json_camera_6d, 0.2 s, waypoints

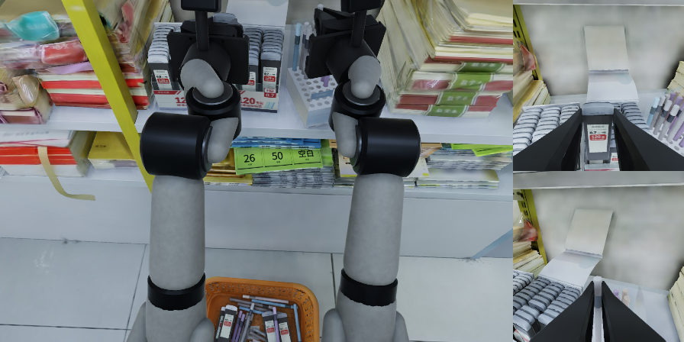R 97 -230 522, -26 -80 54, 96 -23 14, 7. L -49 -210 508, 14 -76 63, 99 11 -8, 32. Base. Camera 1078, 0 -56 -83
{"right": {"position": [0.097, -0.230, 0.522], "rotation": [-0.011, -0.553, -0.833, 0.964, -0.226, 0.138], "gripper": 0.007}, "left": {"position": [-0.049, -0.210, 0.508], "rotation": [0.009, -0.640, -0.769, 0.990, 0.113, -0.082], "gripper": 0.032}, "base": [0.000, 0.000, 0.000]}

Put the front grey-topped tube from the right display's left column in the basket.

{"right": {"position": [0.098, -0.229, 0.517], "rotation": [-0.006, -0.543, -0.840, 0.965, -0.224, 0.138], "gripper": 0.003}, "left": {"position": [-0.054, -0.205, 0.503], "rotation": [0.008, -0.646, -0.763, 0.991, 0.104, -0.078], "gripper": 0.025}, "base": [0.000, 0.000, 0.000]}
